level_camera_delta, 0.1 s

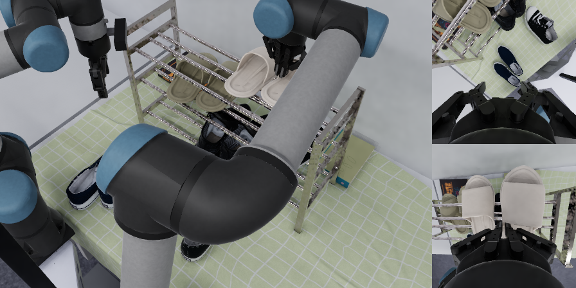R 162 649 764, -4 100 9, 75 9 -65, 7. L -284 700 768, -1 100 -1, 13 -1 -99, 85. Camera 1065, 0 78 63, 100 0 0

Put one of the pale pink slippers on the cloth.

R499498499500500500493 L500500500
